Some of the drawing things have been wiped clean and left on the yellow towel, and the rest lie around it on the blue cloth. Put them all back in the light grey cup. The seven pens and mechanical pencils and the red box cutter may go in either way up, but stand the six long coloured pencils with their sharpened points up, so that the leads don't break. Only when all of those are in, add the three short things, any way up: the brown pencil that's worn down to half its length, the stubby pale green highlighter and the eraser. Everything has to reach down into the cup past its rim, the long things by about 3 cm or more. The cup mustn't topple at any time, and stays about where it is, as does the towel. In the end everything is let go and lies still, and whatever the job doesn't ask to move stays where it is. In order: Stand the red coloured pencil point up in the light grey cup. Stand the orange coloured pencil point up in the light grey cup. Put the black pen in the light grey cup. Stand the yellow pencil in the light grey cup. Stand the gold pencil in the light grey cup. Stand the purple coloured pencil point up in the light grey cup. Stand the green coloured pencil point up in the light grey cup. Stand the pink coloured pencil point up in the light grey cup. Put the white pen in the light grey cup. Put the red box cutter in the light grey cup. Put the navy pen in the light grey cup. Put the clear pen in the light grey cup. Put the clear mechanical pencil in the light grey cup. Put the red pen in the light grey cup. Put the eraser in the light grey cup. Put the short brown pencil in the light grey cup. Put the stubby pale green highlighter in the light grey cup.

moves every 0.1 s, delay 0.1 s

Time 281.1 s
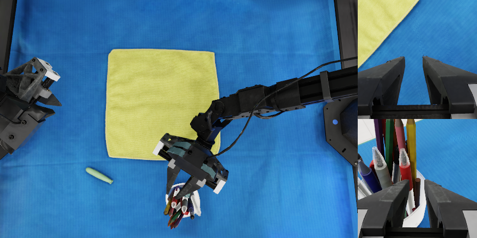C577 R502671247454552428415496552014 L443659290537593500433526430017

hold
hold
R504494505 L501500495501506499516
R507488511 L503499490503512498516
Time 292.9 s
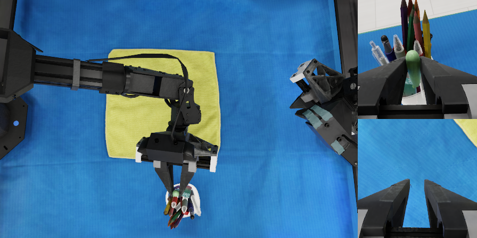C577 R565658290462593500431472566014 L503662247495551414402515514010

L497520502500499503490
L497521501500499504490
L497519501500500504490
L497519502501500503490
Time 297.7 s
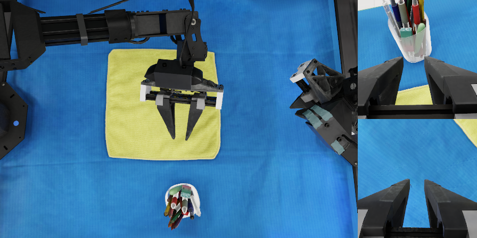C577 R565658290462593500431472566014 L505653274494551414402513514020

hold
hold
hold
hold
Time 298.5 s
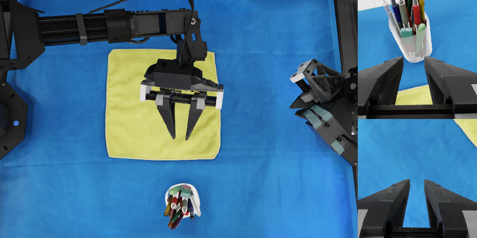C577 R565658290462593500431472566014 L505652274494551414402513514020

hold
hold
hold
hold
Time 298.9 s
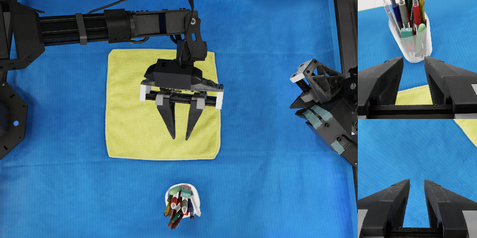C577 R565658290462593500431472566014 L505652274494551414402513514020

done
